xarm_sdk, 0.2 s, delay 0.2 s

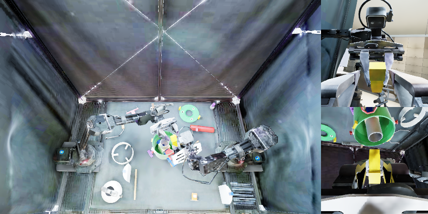R -11 -76 349, 58 42 -70, -44 88 17, 23. L 26 -65 361, -74 -47 47, -45 88 18, 46. Camera -248 10 1228, 45 -1 -89, 0 -100 1
right.set_servo_cartesian([-11.5, -76.4, 348.9, 166.4, 44.3, -163.3])
right.set_gripper_position(306)
left.set_servo_cartesian([26.4, -65.0, 360.7, 20.4, -59.8, 9.1])
left.set_gripper_position(623)

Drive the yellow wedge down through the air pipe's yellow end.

right.set_servo_cartesian([-11.6, -71.3, 349.0, 166.4, 45.1, -163.1])
right.set_gripper_position(0)
left.set_servo_cartesian([25.5, -63.1, 365.3, 18.6, -60.0, 10.9])
left.set_gripper_position(626)
